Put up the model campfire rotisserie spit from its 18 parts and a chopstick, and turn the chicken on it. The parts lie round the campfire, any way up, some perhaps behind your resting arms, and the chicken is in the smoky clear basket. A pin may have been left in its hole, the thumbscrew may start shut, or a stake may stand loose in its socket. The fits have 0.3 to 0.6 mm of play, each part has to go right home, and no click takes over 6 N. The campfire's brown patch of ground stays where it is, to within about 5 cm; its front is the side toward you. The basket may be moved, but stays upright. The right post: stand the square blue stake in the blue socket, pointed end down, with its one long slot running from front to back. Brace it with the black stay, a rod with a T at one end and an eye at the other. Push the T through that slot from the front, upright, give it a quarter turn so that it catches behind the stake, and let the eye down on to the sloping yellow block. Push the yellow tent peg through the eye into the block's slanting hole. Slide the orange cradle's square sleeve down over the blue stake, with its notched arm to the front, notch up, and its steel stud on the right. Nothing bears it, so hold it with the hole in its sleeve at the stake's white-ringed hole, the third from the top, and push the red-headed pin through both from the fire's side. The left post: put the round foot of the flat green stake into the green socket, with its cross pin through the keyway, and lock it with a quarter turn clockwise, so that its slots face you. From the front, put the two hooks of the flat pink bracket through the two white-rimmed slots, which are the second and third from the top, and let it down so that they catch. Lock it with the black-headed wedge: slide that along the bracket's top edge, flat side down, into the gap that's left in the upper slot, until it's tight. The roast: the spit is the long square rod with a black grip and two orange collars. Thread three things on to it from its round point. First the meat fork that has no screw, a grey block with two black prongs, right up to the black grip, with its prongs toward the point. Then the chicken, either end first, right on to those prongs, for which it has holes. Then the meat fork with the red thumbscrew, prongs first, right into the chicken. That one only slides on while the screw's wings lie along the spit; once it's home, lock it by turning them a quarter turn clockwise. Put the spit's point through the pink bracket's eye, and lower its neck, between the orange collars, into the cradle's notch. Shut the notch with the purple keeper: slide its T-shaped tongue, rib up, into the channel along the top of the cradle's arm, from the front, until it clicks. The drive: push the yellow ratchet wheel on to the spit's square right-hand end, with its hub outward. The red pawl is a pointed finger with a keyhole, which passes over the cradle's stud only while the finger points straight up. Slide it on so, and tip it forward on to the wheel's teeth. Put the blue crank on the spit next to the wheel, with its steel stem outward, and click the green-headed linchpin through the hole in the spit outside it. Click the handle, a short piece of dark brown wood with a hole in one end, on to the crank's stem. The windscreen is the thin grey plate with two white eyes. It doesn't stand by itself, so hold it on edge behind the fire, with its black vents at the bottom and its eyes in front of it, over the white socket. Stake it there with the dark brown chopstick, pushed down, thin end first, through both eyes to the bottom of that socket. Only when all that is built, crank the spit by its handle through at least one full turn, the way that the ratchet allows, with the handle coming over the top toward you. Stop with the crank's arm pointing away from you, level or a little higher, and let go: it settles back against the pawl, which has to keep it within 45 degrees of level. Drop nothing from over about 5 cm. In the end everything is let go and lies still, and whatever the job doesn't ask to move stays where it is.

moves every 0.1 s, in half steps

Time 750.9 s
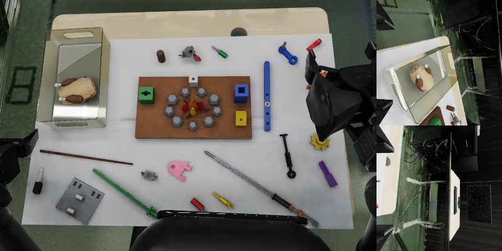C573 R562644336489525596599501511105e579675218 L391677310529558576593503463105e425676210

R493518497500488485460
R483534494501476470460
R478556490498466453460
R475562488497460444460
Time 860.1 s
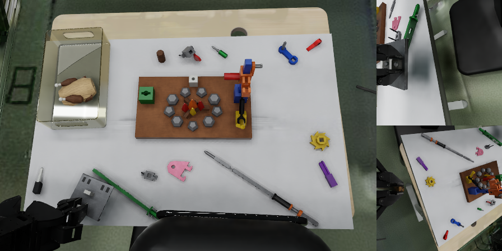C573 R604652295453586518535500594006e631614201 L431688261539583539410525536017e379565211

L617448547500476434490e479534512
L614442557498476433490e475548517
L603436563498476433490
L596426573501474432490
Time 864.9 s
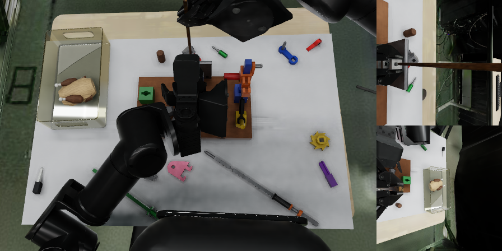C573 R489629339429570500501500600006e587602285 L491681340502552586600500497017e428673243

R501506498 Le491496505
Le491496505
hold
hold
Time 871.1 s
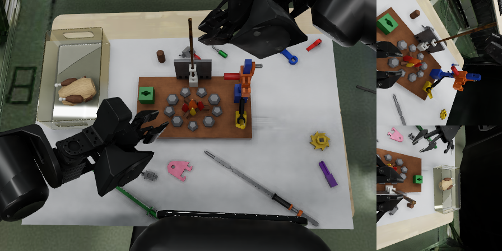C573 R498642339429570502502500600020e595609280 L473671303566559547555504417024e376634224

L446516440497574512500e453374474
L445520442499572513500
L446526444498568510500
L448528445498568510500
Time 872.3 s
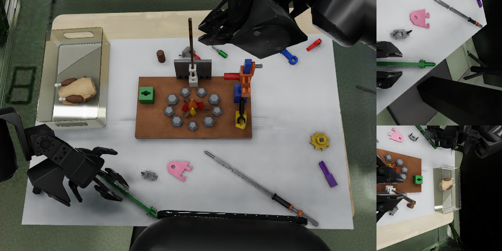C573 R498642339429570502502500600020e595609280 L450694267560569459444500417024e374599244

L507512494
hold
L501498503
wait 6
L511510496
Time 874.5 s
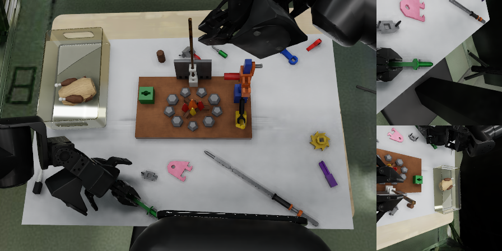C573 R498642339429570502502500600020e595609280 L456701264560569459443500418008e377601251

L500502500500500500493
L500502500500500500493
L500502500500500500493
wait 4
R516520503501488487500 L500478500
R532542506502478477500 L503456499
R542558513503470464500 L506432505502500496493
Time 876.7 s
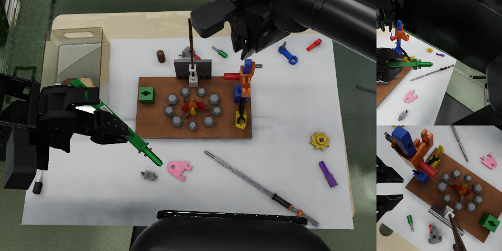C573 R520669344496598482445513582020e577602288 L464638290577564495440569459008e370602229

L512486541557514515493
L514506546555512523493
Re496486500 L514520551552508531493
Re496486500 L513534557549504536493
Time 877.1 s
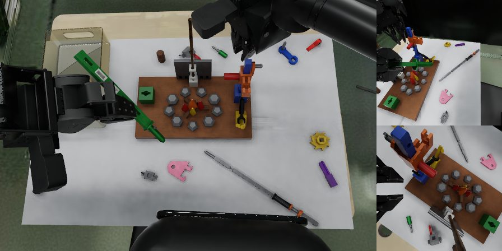C573 R520669343496598482445513582020e577601288 L466641301563575519425566491008e372591234

R503498503 L511544562546502539493
R497498503 L506550562542498542493
R497500503 L502552563542494543493
L496552556539494544493
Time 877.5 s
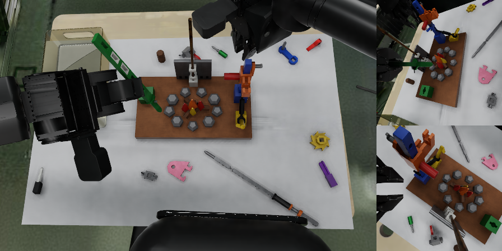C573 R521669344496598482445513582020e576600288 L465650317537580547408539505008e378580244

L493552554534492545493
L488552550533490544493
L485552542531492543493
L488554525519494531493
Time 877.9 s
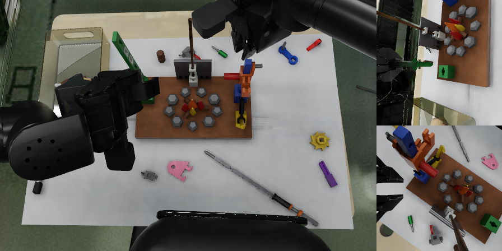C573 R521669344496598482445513582020e576600288 L463660328509573568400508505008e390574260

L491556514510494520493
Re496488500 L491544509506496511493
Re496486500 L496536500
R502498501 L496518500
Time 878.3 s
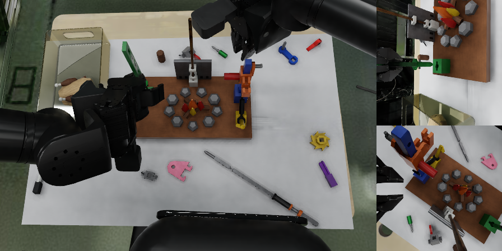C573 R520669344496598482445513582020e576599288 L462668329503571570400501503008e396576268

L497506501
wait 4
L498500499
L498502499497498501493
L498506499
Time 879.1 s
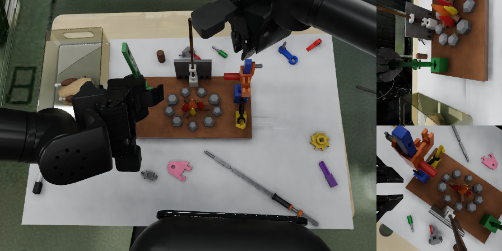C573 R520669344496598482445513582020e576598288 L461669329502572570400501502008e396577268

L499508502
L499512502
L498512499
L498512499
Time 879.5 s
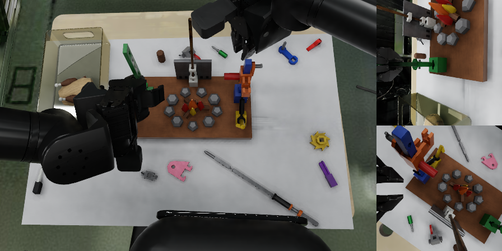C573 R520669344496598482445513582020e576598288 L461670329502572570400500502008e397578269

L500512500
L500512500
L500510500
L500506500
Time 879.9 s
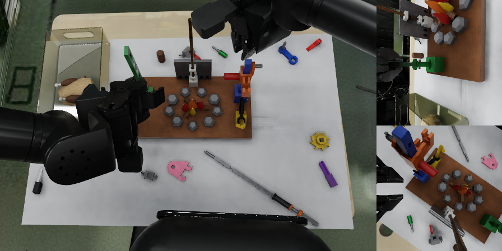C573 R520669344496598482445513582020e576598288 L461672329502572569400500502008e397579270

hold
hold
hold
L500508500
L500518500
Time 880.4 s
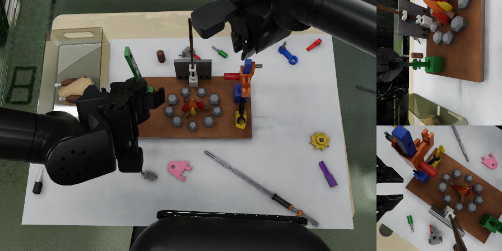C573 R520669344496598482445513582020e576598288 L461674329502572570400500502008e397580271

L500524500
L500524500
L501524498
L501524498
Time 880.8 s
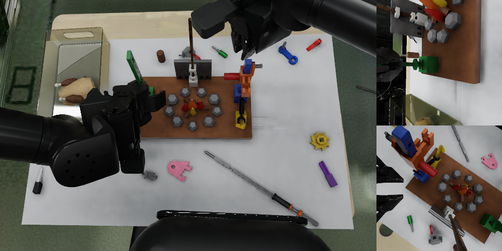C573 R520669344496598482445513582020e576598288 L461678330501571570400500502008e398582273

L501526498
L501532498
L502532496
L500500500500500500493
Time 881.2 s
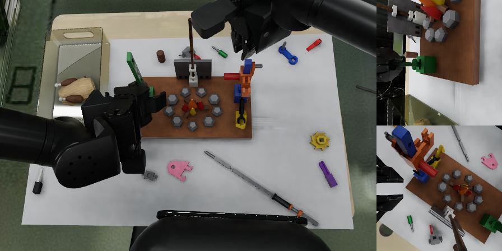C573 R520669344496598482445513582020e576598288 L461680330502571570400501502008e399584274

L500500500
L500494500
hold
hold
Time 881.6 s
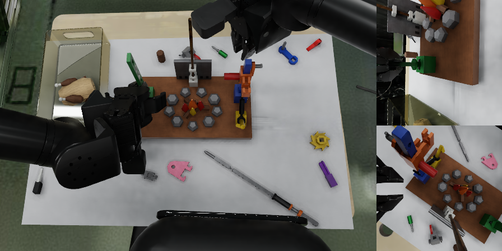C573 R520669344496598482445513582020e576598288 L461679330501571571400501502008e399584274

hold
L500496500
L502492501
L502492501
L500494500
L500506500
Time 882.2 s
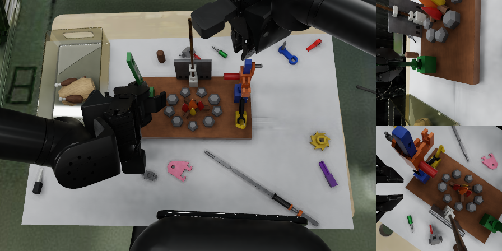C573 R520669344496598482445513582020e576598288 L461679330501571571400500502008e399584274

L499516502
L499524502
L499524502
L500516500
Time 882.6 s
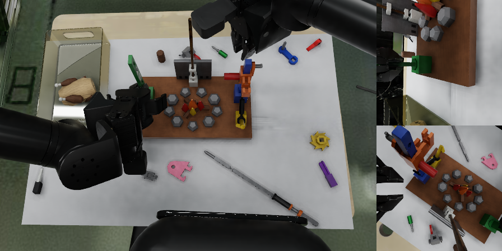C573 R520669344496598482445513582020e576598288 L461682330501570571400501501008e400586275

L500512500
L500510500
L500510500
L501506498
L501502498
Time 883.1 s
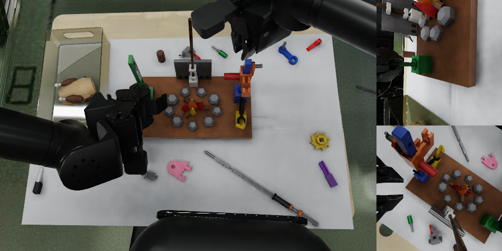C573 R520669344496598482445513582020e576598288 L461682330501570571400501501008e400586275

hold
hold
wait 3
L500502500500526500493
L499500502500552500493
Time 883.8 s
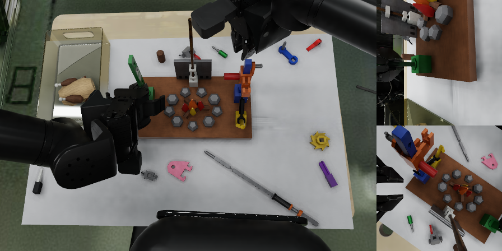C573 R520669344496598482445513582020e576598288 L461682330510570571401500514008e398584273

L499500502500562500493
L499500502500562500493
L499500502500562500493
L499500502500560500493
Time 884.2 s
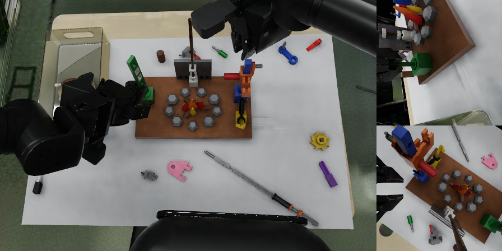C573 R520669344496598482445513582020e576598288 L461683330541570559417501556008e393578266

L497500501500560500493
L499500502500560500493
L499500502499560502493
L499500502500560500493
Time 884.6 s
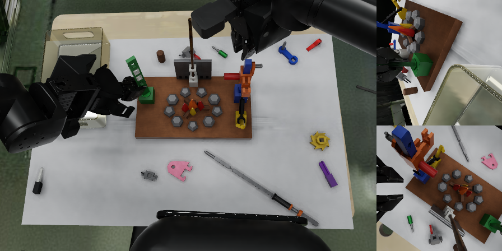C573 R520669344496598482445513582020e576598288 L461683330562570535451501587008e394577267

L499500502500560500493e509522519
L500500504502560501493
L500500504500560500493
L500500504501560498493
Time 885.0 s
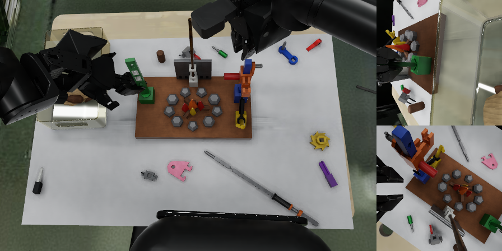C573 R520669344496598482445513582020e576598288 L461683330571570504493501600008e397582272

L500500504501534498493
L500500504500508500493
hold
hold
hold
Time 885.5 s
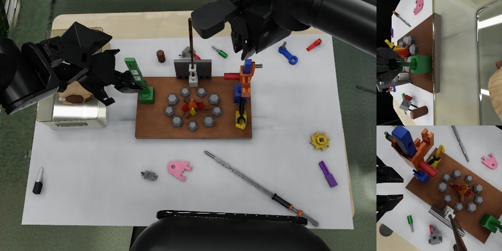C573 R520669344496598482445513582020e576598288 L461683330571570497503501600008e399585274

R500500500500500500540 L502500501500498500515
R500500500500500500540 L502500501500500500515
R500500500500500500540 L502500501500500500513
R500500500500500500523
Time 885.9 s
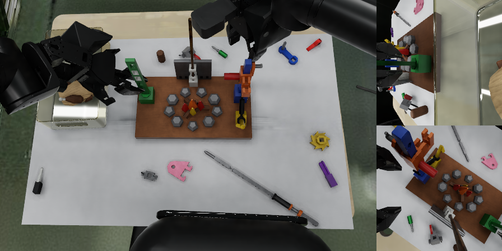C573 R520669344496598482445513582064e576598288 L461683330571570498503500600021e399585274

R500500500500500500512
hold
hold
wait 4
R514470504501496503500 L486488498
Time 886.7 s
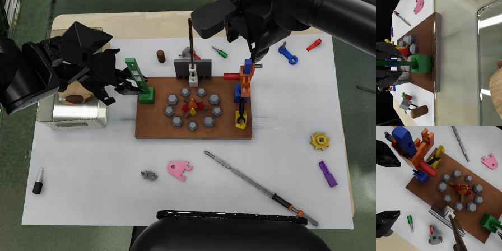C573 R520669343496598482444513582072e577598288 L461682330571570498503501600022e399584274

R525440507504490506500 L472476498
R541404512509488509500 L452464500
R545386512510484511500 L444456498
R539376507514480513500 L423450491500502500500
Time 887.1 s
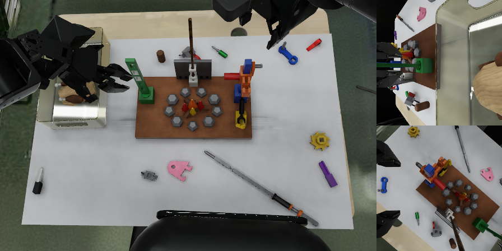C573 R527651345492599486435505576072e584591285 L452675329571570496504501600022e394581268

R532378502516478512500 L407448481
R506404477518474508500 L396452476
R483430457522472506500 L399454471
R455488435517476501500 L416464472
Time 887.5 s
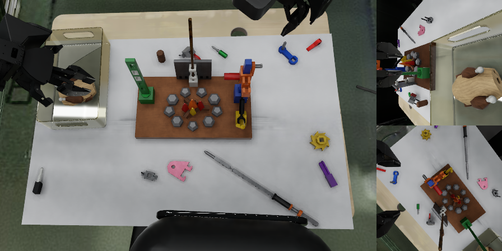C573 R527634339488599497423492563072e592584280 L432666323571570496504502600022e386579257

R441530428511484496500 L432474475
R433568421505488494500e497498501 L464486488
R431580420503490495500 L487494499
R435588417501492494500
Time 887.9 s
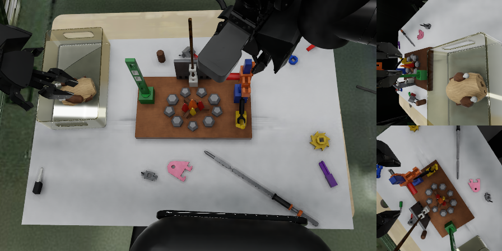C573 R513646325490599502419491557072e591584280 L426663321571570497504501600022e383578252

R437590418499494493500
R440594415497494492500
R440594415499494493500
R443596414498494495500
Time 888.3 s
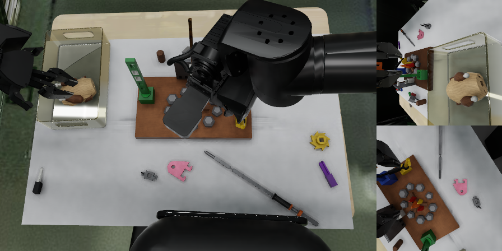C573 R500664309494600502417494555072e583588285 L426663321571570497504501600022e383578252

R445596413496494494500e441554528
R446596416496496494500e435562527
R444598412495496496500
R446596418498496495500
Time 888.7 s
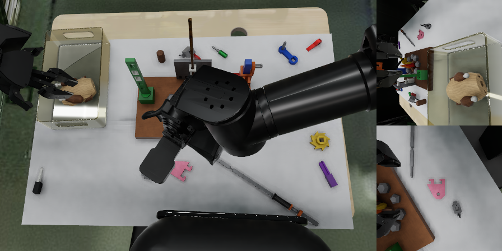C573 R489682294497600502416497554072e569599289 L426663321571570497504501600022e383578252

R448594423498496495500
R456576438497498497500
R465562453497500497500e451564497
R482534476e478544496
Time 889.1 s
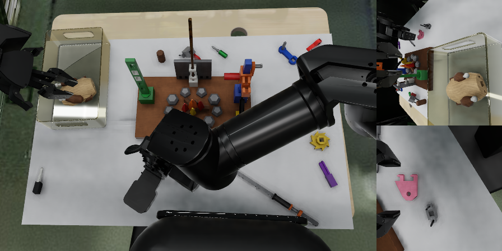C573 R481696284500600501415499553072e557609290 L426663321571570497504501600022e383578252

R494516484
hold
hold
hold
R503514503
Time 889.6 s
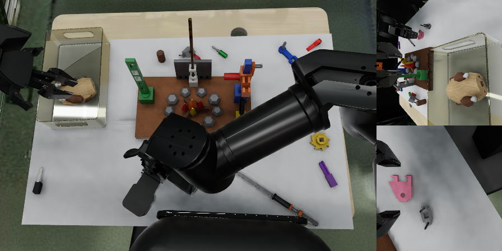C573 R481697283500600501415500553072e556612290 L426663321571570497504501600022e383578252

R505528504499498502500
R504538502
R504540500
R503532499e503538493
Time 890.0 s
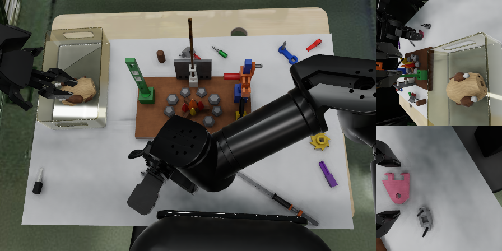C573 R481703284499600501415499552072e557615290 L426663321571570497504501600022e383578252

R499524497e505536494
R500514496
R503504499
hold
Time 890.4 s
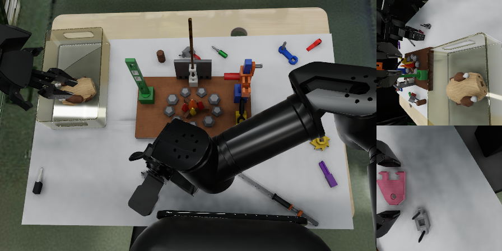C573 R481706283499600500415499552072e557619289 L426663321571570497504501600022e383578252

hold
hold
R500500500500500500460
R500500500500500500460
R500502500500500500460
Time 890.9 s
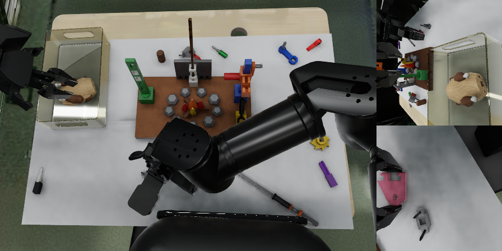C573 R481705283499600500415499552055e557619289 L426663321571570497504501600022e383578252

R503504499498500499460
R503504499498500499460
R503504499500500500460
R503504499
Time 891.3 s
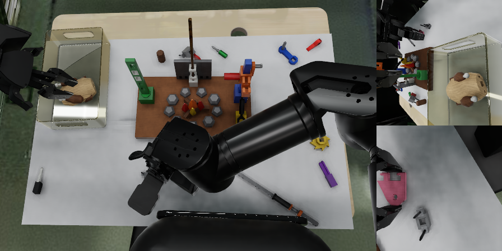C573 R481705283499600500415499552055e558618289 L426663321571570497504501600022e382578251

R503504499
R503504499
R503504499
R503504499
R503504499
R503504499
R503504499
R503504499
R503504499
R503504499
R503504499
R503504499
R502482501 L513492501503482495495
R504460502 L525482503504464486495
R507426514496506505490 L537474495502450477500
R512408526491512509490 L544470496501444470500
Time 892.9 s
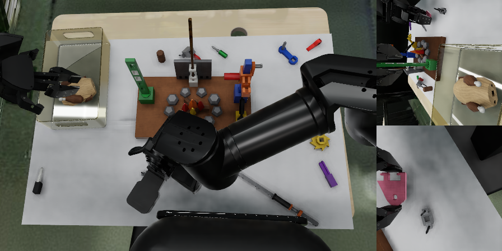C573 R482696283498600497416500554055e562615289 L431659323577561521474499597018e378577242

R520390542483524514490e579482495 L549468494500444462500
R526378548476532520490e592492487 L549466494500444458500
R529374555468542527490 L550468492498448453500
R532372555462546529490 L550468492495452449500
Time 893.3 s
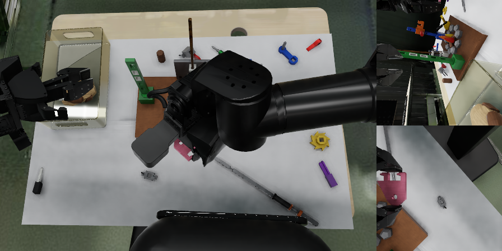C573 R488673292482596478431504572055e578613287 L441652323577536552440514579018e374580230

R534370560460552530490 L547468493493454444500
R536370561459554532490 L547468493492458441500
R536370561462554531490 L549470494487464439500
R538372562462552529490 L549468494483468437500
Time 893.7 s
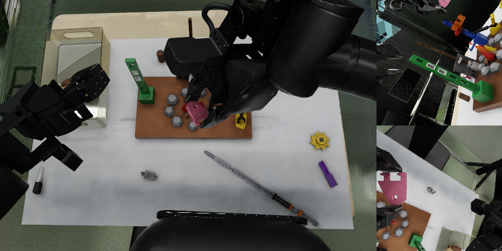C573 R496648302453580463459517590055e591613282 L450645323567509573432547556018e370592227

R535374558466544526490 L551466495478476437500
R536380556469538523490 L554468494473482435500
R529400547478528519490 L554462497467490438500
R525416540487522514490 L559460496462498440500
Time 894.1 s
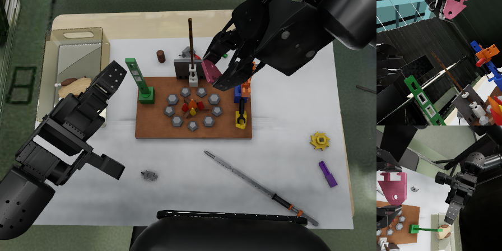C573 R502627312434565463478531593055e594611281 L460639323559498581457584533018e369606226

R513452519495510506490 L561452497457510449500
R506480507 L560454495452520456500
R500496500 L556448497453528469500
L554452498450536479500
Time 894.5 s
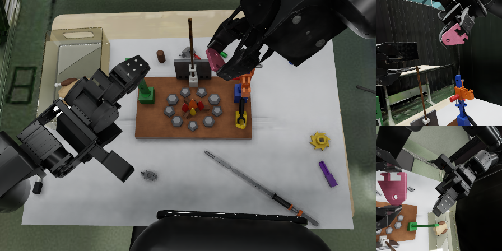C573 R503623313432563464480532593055e594610281 L473632321572510569486599500018e370608228

L547452504451542491500
L543452507454544499500
L534454511460544506500
L522464510478528505500
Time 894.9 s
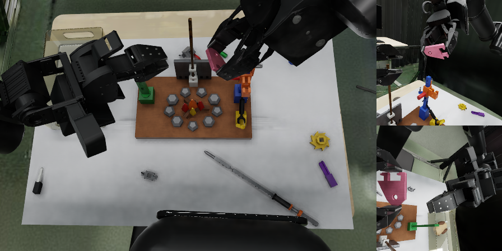C573 R503623313432563464480532593055e594610281 L482625320588529537480594472018e377628239

L524468509476530509500
L537474495463546523500
L542462504462550524500
L541462506468550527500
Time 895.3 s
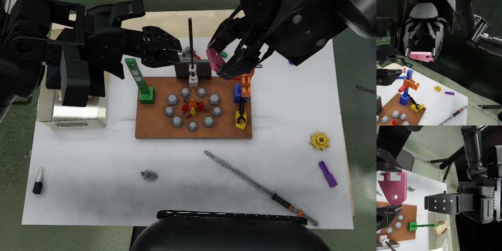C573 R503623313432563464480532593055e594609281 L489620319588548498455580461018e392632262

L540468505469548530500
L532472506477538527500
L526476505482530520500
L513488506490514511500
